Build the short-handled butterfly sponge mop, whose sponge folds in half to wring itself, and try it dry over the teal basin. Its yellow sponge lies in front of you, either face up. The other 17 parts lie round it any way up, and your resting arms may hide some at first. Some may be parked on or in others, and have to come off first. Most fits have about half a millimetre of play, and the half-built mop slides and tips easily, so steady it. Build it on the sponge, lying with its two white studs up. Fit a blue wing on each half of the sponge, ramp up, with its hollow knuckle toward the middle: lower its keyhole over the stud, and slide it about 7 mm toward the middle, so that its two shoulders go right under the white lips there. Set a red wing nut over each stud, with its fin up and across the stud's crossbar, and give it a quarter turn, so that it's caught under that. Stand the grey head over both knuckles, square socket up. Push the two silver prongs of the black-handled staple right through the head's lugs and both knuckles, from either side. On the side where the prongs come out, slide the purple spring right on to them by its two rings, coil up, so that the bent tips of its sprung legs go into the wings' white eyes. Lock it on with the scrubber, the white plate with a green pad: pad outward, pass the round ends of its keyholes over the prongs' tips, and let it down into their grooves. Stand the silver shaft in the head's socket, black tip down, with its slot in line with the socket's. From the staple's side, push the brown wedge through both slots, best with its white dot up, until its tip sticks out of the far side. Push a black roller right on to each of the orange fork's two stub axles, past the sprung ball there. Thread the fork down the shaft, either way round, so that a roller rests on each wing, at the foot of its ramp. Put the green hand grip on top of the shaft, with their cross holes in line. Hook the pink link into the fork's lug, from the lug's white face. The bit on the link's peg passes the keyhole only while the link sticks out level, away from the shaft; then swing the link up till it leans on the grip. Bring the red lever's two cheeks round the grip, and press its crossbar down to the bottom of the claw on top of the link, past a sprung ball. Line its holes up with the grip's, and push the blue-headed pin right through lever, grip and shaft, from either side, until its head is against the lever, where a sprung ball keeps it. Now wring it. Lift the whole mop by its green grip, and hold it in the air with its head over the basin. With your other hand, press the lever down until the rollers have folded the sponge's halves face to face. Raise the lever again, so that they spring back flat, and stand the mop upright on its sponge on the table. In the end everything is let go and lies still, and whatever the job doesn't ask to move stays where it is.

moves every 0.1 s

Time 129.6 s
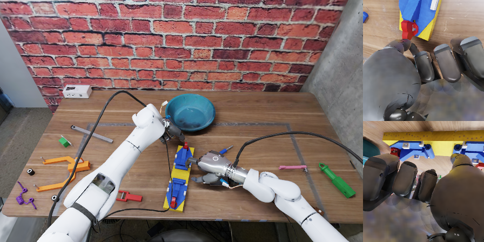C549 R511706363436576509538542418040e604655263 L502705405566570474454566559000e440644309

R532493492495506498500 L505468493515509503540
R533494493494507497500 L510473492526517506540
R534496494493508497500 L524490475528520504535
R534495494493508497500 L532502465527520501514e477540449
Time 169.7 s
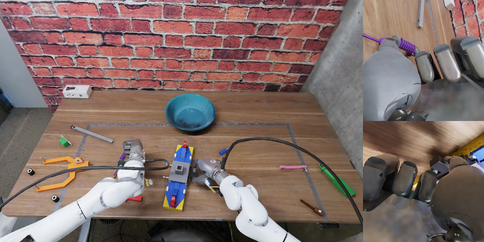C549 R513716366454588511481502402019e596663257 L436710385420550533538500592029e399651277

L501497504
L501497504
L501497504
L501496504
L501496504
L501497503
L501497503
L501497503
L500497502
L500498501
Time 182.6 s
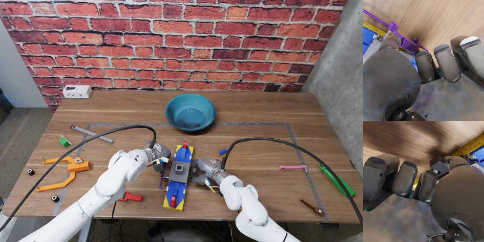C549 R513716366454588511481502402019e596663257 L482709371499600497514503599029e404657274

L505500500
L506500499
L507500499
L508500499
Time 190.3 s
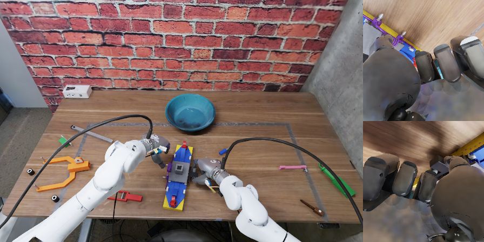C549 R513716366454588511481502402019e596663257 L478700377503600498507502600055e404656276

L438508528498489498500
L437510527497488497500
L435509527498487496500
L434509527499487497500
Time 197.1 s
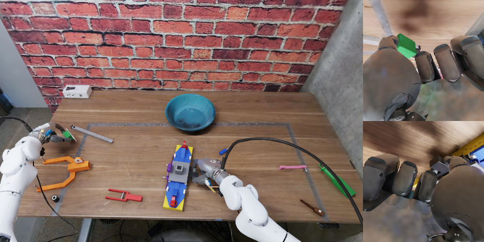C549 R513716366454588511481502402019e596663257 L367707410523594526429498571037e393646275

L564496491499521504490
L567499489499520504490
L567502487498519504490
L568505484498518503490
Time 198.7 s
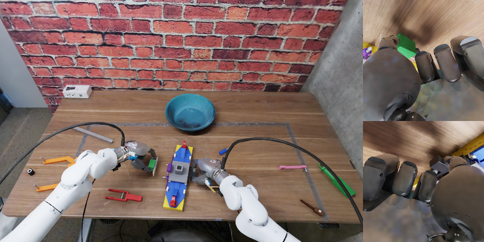C549 R513716366454588511481502402019e596663257 L468713376523597492515504599037e395652268

L532500490499507499490
L516500496500504500490
L506499500
hold
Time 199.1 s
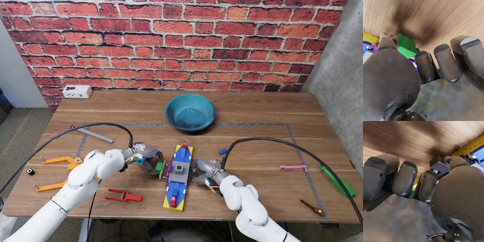C549 R513716366454588511481502402019e596663257 L473713373523597491520505598037e396653269

hold
L501500500501498500490
L501500498501497499490
L502501494501497499490
L501502494501497499490
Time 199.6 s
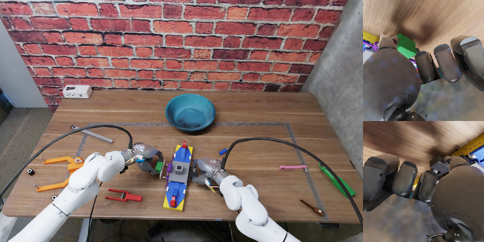C549 R513716366454588511481502402019e596663257 L474713373524597493516503599037e396654268

L502501496
L502502497
L503501498
L503501498
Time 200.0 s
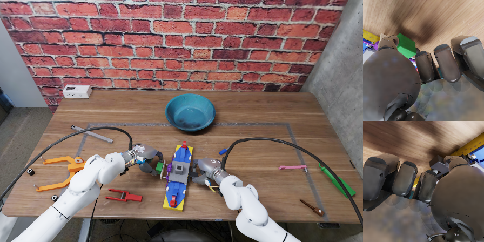C549 R513716366454588511481502402019e596663257 L474713373525597494515502599037e396654266

L503501498
L503502498
L503501498
L503501498
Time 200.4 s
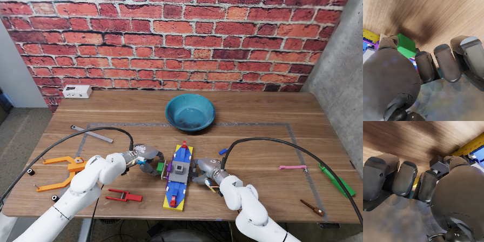C549 R513716366454588511481502402019e596663257 L475713373525597494515502599037e397654266

L503501498
L503501498
L504500498
L504500498
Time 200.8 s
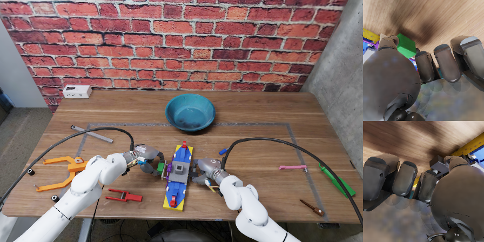C549 R513716366454588511481502402019e596663257 L475713372525597494515502599037e397655266

L505500498
L504500499
L504500499
L504500499
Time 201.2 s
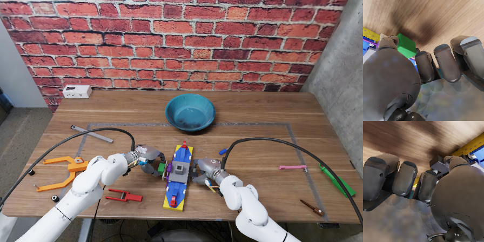C549 R513716366454588511481502402019e596663257 L476714372525597494515503599037e397655266

L505499500
L505499500
L505499499
L506500499
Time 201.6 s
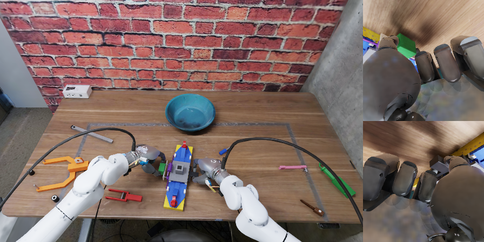C549 R513716366454588511481502402019e596662257 L476714372524597494514503599037e398655267

L506499498
L506499498
L505499497
L505499497
L505499498
L505499498
L505499497
L505499497
L505499498
L505499498
L505499497
L505499498
L505499498
L505499498
L505499498
L505499498
L505499498
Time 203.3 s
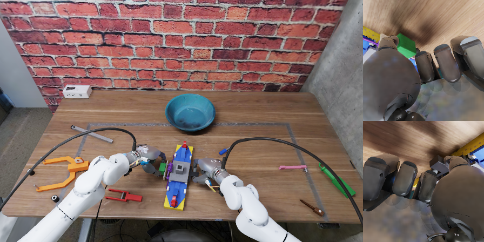C549 R513716366454588511481502402019e596662257 L477714372524597494514503599037e398655267

L504500499
L504500500
L504499500
L504499500
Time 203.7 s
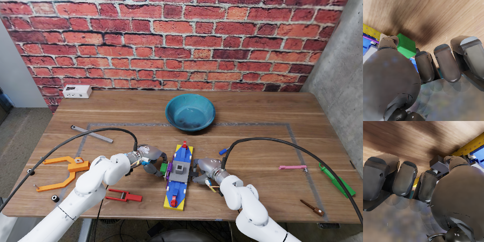C549 R513716366454588511481502402019e596662257 L478714372525597494515503599037e399656267

L503499500
L502499500
L503499500
L502499500
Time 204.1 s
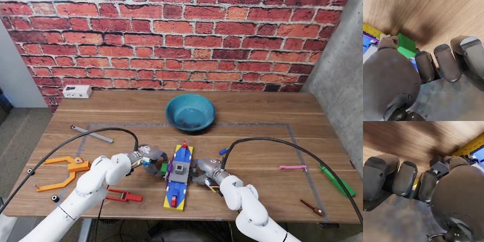C549 R513716366454588511481502402019e596662257 L479713372524597494515503599037e399656267

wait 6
L500499500
L499499500500501499490
L498499500
L496500501501500499490
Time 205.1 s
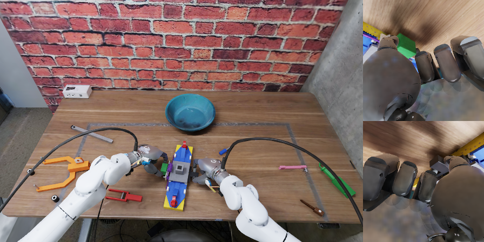C549 R513716366454588511481502402019e596662257 L479713372525597494516502599037e399656267

L497501501
L497502500
L497502500
L498502500
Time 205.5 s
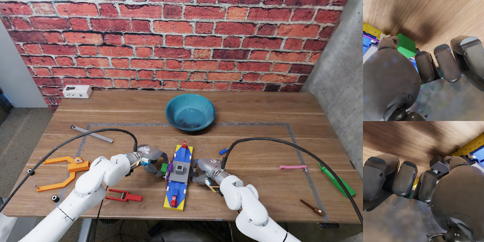C549 R513716366454588511481502402019e596662257 L479713372526596494515502599037e398656267

L498502500
L498502501
L498503501
L499503500
L498503500
L498504500
L498504500
L497504500
L497506500
L497507499
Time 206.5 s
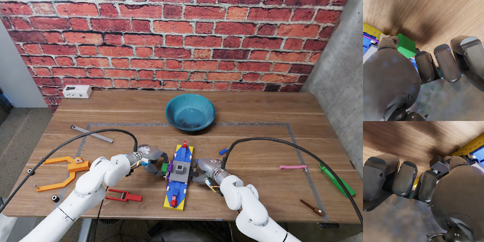C549 R513716366454588511481502402019e596662257 L479714372526596495516501599037e399656267

L497508499
L500500500500500500490
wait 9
L498500500
L497500500
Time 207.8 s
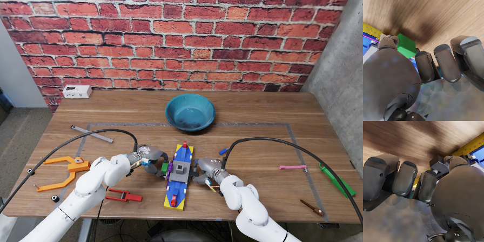C549 R513716367454588511481502402019e596662257 L479714372526596495516501599037e399656267

L496499500499501499490
L496499500
L497500501
L498502502
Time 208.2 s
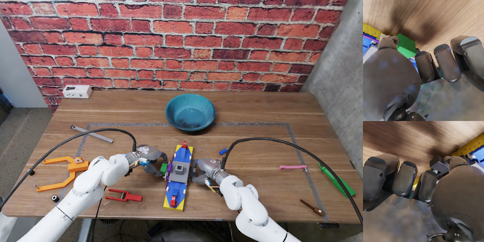C549 R513716366454588511481502402019e596662257 L479714372527596494517502599037e398655267

L498502502
L499501501
hold
L499502501
L500502501
L500502501
L500502501
L500502500
L500503500
L499503500
L499504500
L498504500
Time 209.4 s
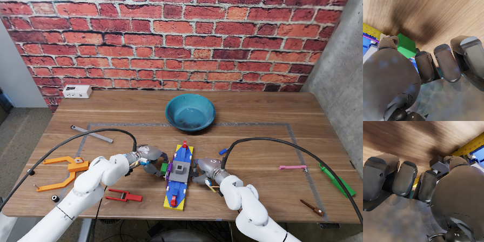C549 R513716366454588511481502402019e596662257 L479714372528596494517501599037e398656267

L498506500
L498507500
L498508499
L500500500500500500490
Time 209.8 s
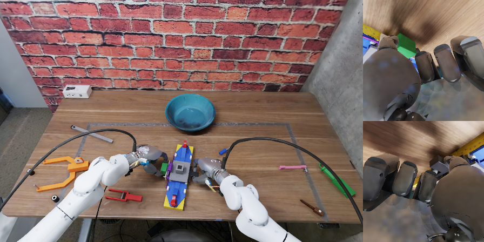C549 R513716367454588511481502402019e596662257 L479714373528596495517501599037e398656267

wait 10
L500499500
L500498499
L500497499499500501490
L500499500
L500500501
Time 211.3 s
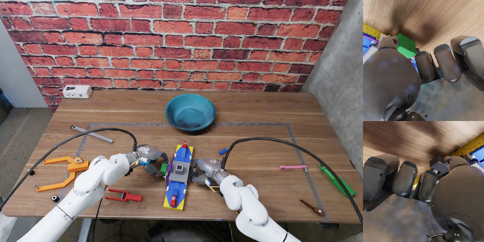C549 R513716366454588511481502402019e596662257 L479714372527596494517502599037e398655267

L499501501
hold
hold
L498501501
L498501501
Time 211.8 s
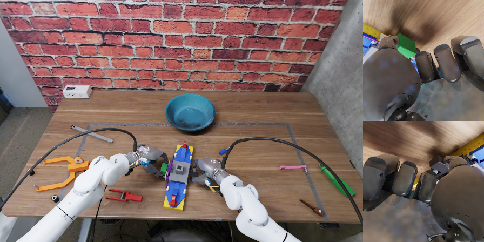C549 R513716366454588511481502402019e596662257 L479714372527596494517502598037e398655267

L498501501
L497501501
L497501501
L498502501
L498502501
L498503501
L499504501
L499505501
L499505500
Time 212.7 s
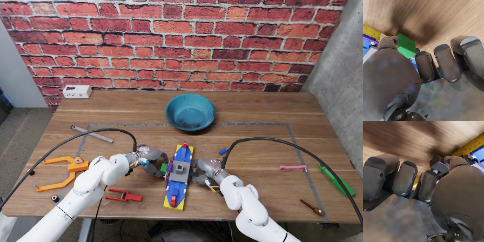C549 R513716366454588511481502402019e596662257 L479714372527596494517501598037e398655267

L499506500
L499508499
L500500500
L500500500500500500490
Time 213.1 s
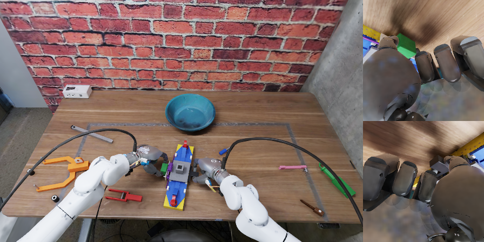C549 R513716367454588511481503402019e596662257 L479715372527596494517501599037e399655267

hold
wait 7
L500498501
L499497500
L498496500
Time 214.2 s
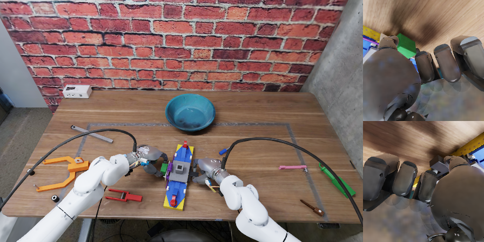C549 R513716366454588511481502402019e596662257 L479715372527596494517501598037e398655267

L498495501
L498495501
L499494501
L499496502
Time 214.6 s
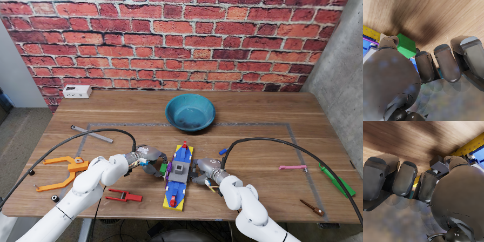C549 R512716366453588511481502402019e596663257 L478714372527596494517502598037e398655267

R502500502 L500497502
R502500502 L501498502
L501498502
L501498502
L501497502
L501497502
L502498502
L502498501
L502499501
L502499501
L502499500
L501500500
hold
L500501500
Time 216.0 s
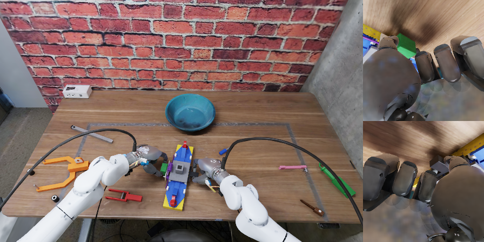C549 R513716366454588511481502402019e596662257 L479714372527596494517501599037e398655267

L499501500
L499503500
L499504500
L499505500
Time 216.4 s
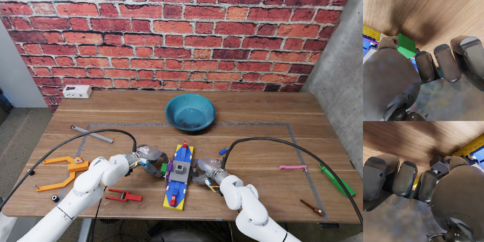C549 R513716366454588511481502402019e596662257 L479715373528596495518500598037e398655267

L499506500
L500504499
hold
hold
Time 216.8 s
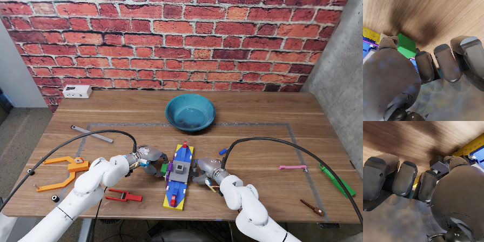C549 R513716366454588511481502402019e596662257 L479716373528596495517501598037e399656267

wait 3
L499501500499500501516
L499501500499500501516
L500500500500500500515
hold
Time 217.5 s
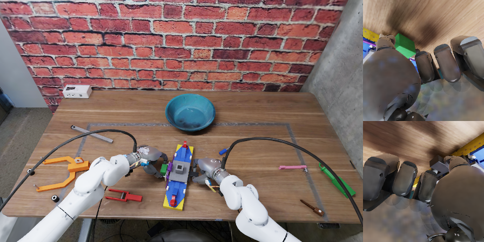C549 R513716366454588511481502402019e596662257 L478716373527596494517501599047e399656267

hold
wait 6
R500500499500500500518
R500500499500500500518
R499500500500500500515
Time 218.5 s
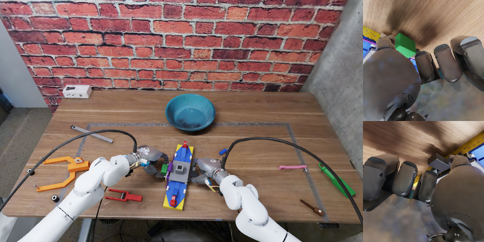C549 R513716366454588511481502402030e596662257 L479716372527596494518501598047e399656267

R501502500 L498501501
R501502500 L498501501
R501502500
R501502500
R501502500
R501502500
R501502500
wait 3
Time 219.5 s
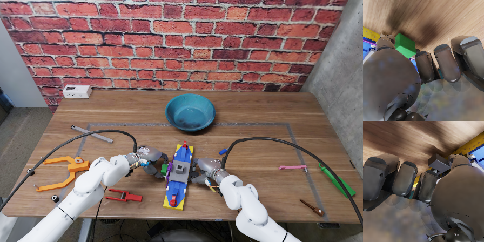C549 R513716367454588511481502402031e596663257 L479716372527596494518501598047e399656267

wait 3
L498493501
L497487501
L495478503
L494475503
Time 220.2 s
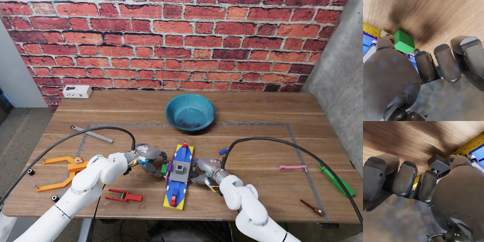C549 R513716366454588511481502402031e596663257 L477711372527596493518502598047e397654268

L486480509502501503487
L479486514503502506487
L470494520503502510494
L464499524504503512500
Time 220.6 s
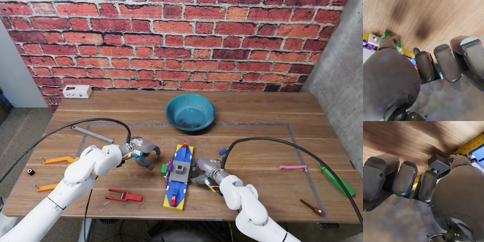C549 R513716366454588511481502402031e596663257 L470708376519598495520501598036e395651270

L460502527505504514500
L456503530505504515500
L453502533505504516500
L450502534505504516500
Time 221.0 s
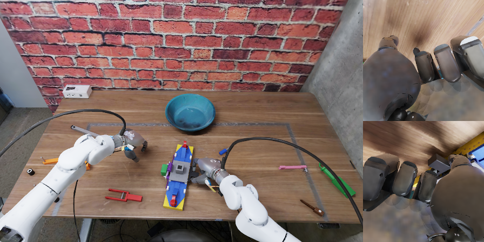C549 R513716366454588511481502402031e596663257 L451710389496600503527499596036e393645278

L449502535506505517500
L448502535506505518500
L450502535505505517500
L450502535505504517500
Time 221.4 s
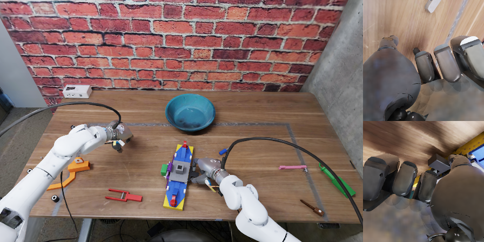C549 R513716366454588511481502402031e596663257 L431713403471595512534498594036e394639287

L457502531505503515500
L465501526504504512500
L475501519503503509500
L479500515502502507500
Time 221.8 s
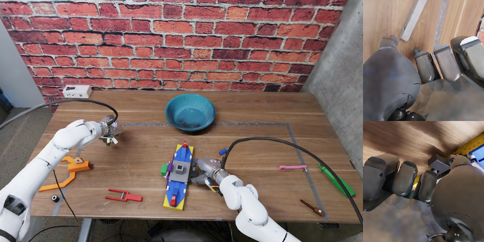C549 R513716366454588511481502402031e596663257 L418714411457588519538499592036e395636292

L491500508501501503500
L498499504
L502498502
L501498501
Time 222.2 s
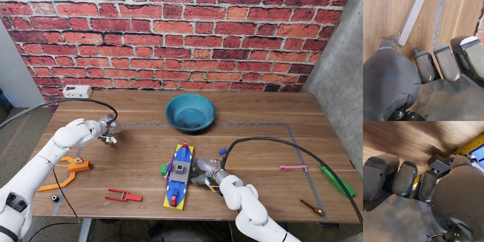C549 R513716366454588511481502402031e597662257 L415714413455587520539500592036e396635294

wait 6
R506488498 L497489503
R512476497 L493480504
R509468505495503510500 L483485509
R502468511490506520500 L477498512
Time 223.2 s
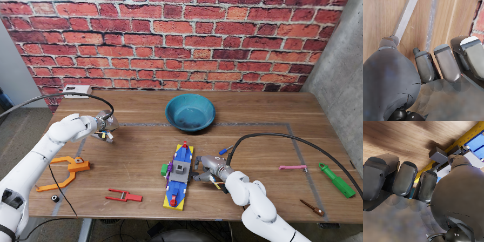C549 R514708366446584507479494402031e598661256 L412709416456587520540499592036e395633295

R497471518487509527500 L480511507
R494476520486511531500 L489517503500500500500
R492479520485511532500 L497512501
R491481520484511532500 L498506499
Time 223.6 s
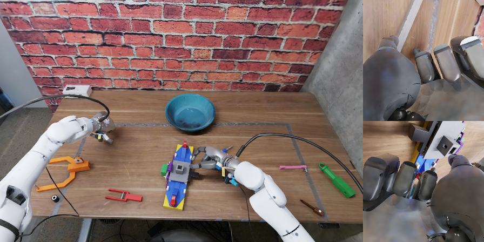C549 R510699372416554502476465410031e591666255 L408714417455587520540499592036e397633297

R491480521484511532500
R491480520484511532500
R491480520484511532500
R491480520484511531500
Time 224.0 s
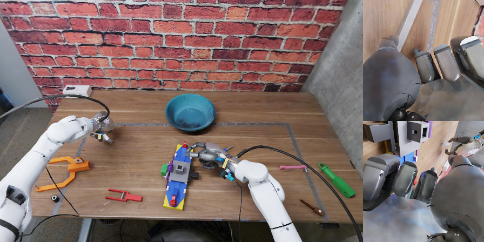C549 R506692379401512508486437424031e578671256 L408714417455587520540499592036e397633297

R492482518487509527500
R494484516489508523500
R496489512492506517500
R497491509494505513500
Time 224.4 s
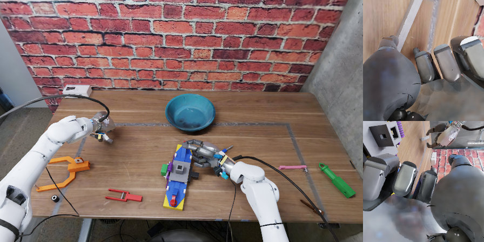C549 R502687384403484518500425434031e567673257 L408714417455587520540499592036e397633297

R499494506497503507500
R501496503499501503500
R502498502
R501498502
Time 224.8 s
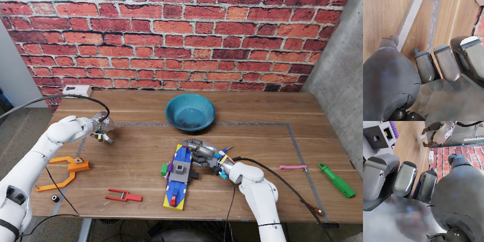C549 R502686384404481519502423436031e565673257 L408714417455587520540499592036e397633297

R501498502
R501497502
R501497502
R501497502
R501497502
R501497502
R501497502
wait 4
L492504503
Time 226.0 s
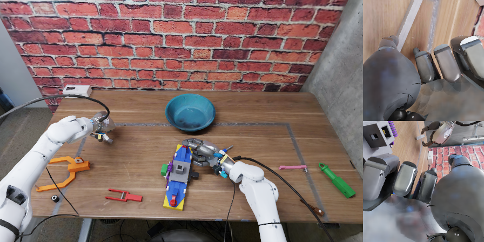C549 R503685385404480519502424436031e565673258 L408714417455587520540499592036e397633297

L485507506
L481509507
L483507507
L488505505
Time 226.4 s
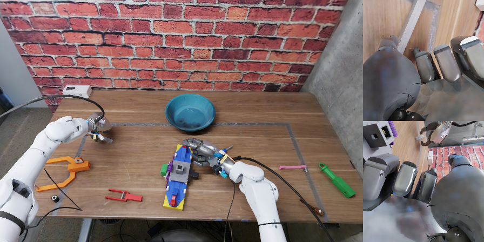C549 R503685385404480519503424436032e565673258 L401717420455587521540499592036e400631301

L491506504
L494507503
L495507502
L497505501
